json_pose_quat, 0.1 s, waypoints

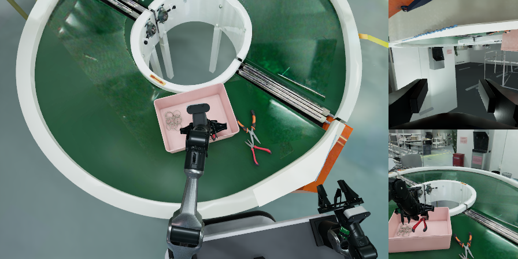R 191 -293 119, 99 4 -16, -3 100 6, 71. L 494 120 153, 45 -23 -86, 13 97 -19, 33. Camera 246 211 996, 27 -5 -96, -18 -98 0
{"right": {"position": [0.191, -0.293, 0.119], "rotation": [0.645, 0.008, 0.763, 0.032], "gripper": 0.071}, "left": {"position": [0.494, 0.120, 0.153], "rotation": [0.239, 0.041, 0.964, -0.109], "gripper": 0.033}}

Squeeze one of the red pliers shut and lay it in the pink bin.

{"left": {"position": [0.527, 0.101, 0.146], "rotation": [0.245, -0.022, 0.959, -0.139], "gripper": 0.000}}
